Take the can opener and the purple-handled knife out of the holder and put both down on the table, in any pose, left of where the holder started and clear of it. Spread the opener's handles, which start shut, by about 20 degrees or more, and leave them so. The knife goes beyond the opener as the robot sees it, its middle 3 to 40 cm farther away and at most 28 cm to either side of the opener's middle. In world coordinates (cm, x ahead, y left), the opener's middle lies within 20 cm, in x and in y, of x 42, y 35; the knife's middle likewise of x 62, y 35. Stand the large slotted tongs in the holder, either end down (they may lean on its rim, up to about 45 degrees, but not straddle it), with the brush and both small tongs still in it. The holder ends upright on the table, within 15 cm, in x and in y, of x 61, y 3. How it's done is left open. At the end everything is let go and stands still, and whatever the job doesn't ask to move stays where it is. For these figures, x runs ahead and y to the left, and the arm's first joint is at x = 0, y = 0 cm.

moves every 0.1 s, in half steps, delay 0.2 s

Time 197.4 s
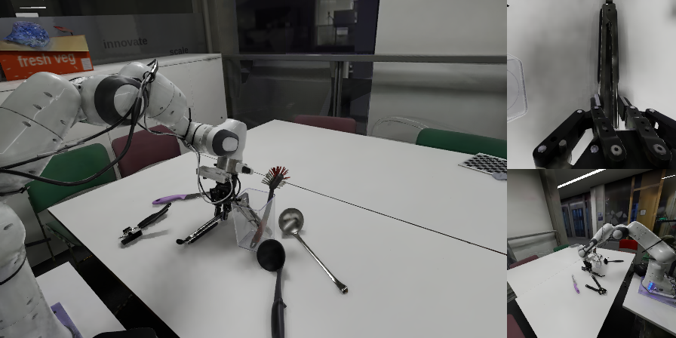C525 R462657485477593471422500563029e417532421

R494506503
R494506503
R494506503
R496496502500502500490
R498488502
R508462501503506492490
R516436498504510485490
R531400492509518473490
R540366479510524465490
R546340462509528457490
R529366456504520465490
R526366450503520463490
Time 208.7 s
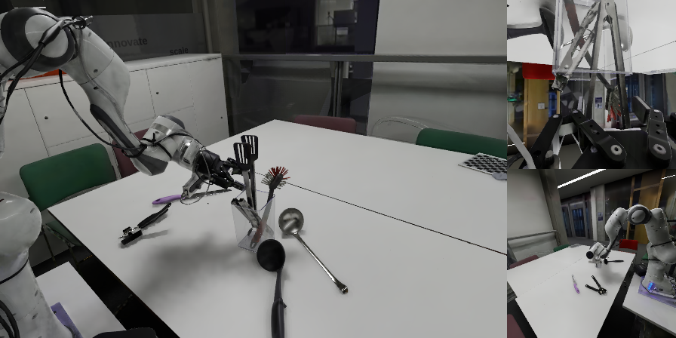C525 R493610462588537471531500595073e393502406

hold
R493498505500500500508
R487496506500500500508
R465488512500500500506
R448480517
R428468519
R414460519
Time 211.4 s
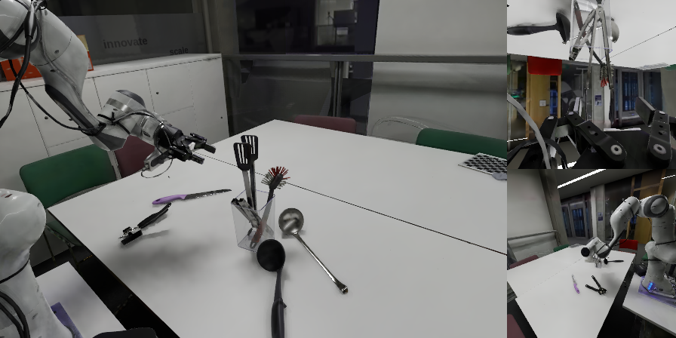C525 R465590471588537471531500595081e383495396

hold
hold
hold
hold
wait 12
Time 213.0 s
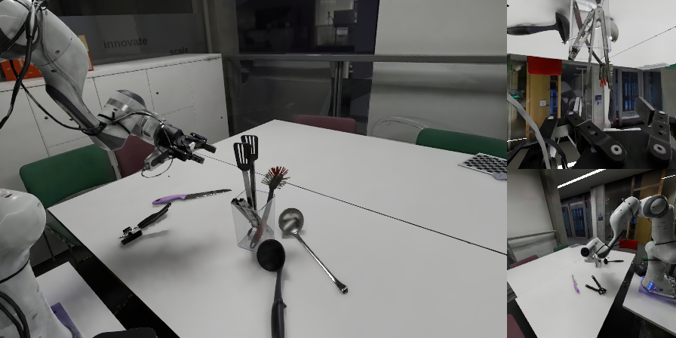C525 R465590471588537471531500595081e383495396

done
